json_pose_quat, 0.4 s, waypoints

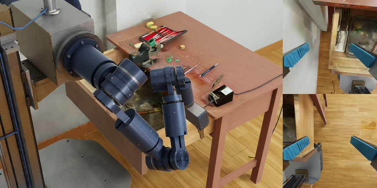R 387 -422 84, 30 2 -95, -1 -100 -3, 92. L 463 434 82, 28 1 -96, 4 -100 0, 92. Base. Camera -543 -1278 1185, 50 63 -60, 78 -62 0
{"right": {"position": [0.387, -0.422, 0.084], "rotation": [0.012, -0.988, 0.008, -0.152], "gripper": 0.092}, "left": {"position": [0.463, 0.434, 0.082], "rotation": [0.003, -0.990, -0.020, -0.143], "gripper": 0.092}, "base": [0.000, 0.000, 0.000]}

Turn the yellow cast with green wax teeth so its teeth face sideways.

{"right": {"rotation": [0.012, -0.988, 0.008, -0.151]}, "left": {"rotation": [0.003, -0.989, -0.020, -0.144]}, "base": [0.018, 0.007, 0.007]}
